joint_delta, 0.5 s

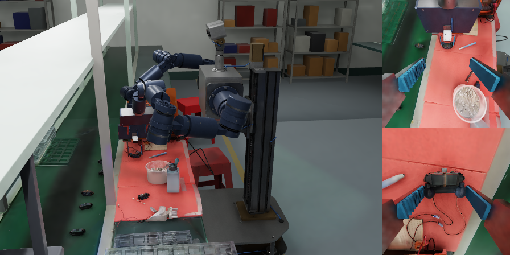R joints 12 119 90 42 9 57 -75, 491 -51 30, 0 4 -100, 99 15 1, 64. L joints -18 62 4 -105 -108 53 4, 467 104 208, 11 -59 -80, -99 -17 -1, 73. Torso joints 429. Base. Camera 354 1810 844, -8 -94 -34, -100 8 0

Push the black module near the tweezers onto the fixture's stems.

R481490523492459490517459 L500500500500500500501499
